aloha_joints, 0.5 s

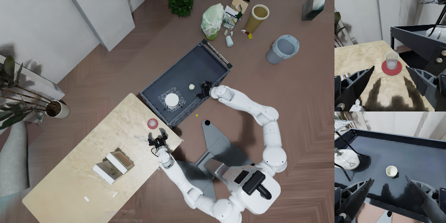R joints -40 -40 42 -80 75 52 -14, 619 -289 164, 63 13 -76, 19 -98 0, 78. L joints 70 -71 -76 -73 -14 26 -17, 623 171 71, 82 -34 -47, -38 -92 0, 78. Camera 493 166 1544, 12 -12 -99, -71 -71 0
[1.215, -1.239, -1.324, -1.278, -0.250, 0.455, -0.296, 1.00, -0.690, -0.694, 0.725, -1.394, 1.307, 0.911, -0.243, 1.00]

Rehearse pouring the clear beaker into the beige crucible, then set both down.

[1.032, -1.345, -1.262, -0.936, -0.207, 0.306, -0.297, 0.94, -0.625, -0.812, 0.630, -1.154, 1.172, 0.824, -0.101, 0.85]
